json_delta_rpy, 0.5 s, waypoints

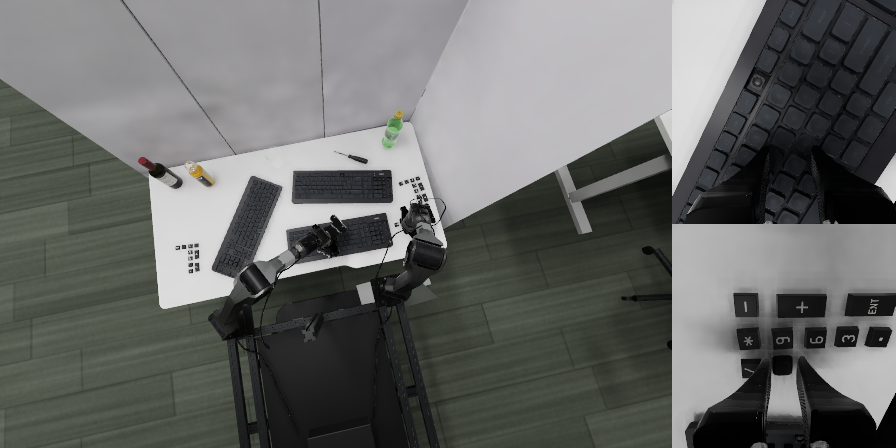R 228 -431 17, -4 -1 -100, -99 -12 4, 19. L 240 -108 26, 8 -14 -99, -87 -50 0, 33. Camera 49 -102 1230, 20 -4 -98, -19 -98 0

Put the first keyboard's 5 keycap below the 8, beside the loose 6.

{"right": {"position": {"x": -0.6, "y": 10.4, "z": 20.2}, "rotation": {"roll": -1.1, "pitch": -2.9, "yaw": -1.6}}, "left": {"position": {"x": -3.2, "y": 3.6, "z": -11.9}, "rotation": {"roll": 1.6, "pitch": 0.9, "yaw": -0.1}, "grip": 0.32}}
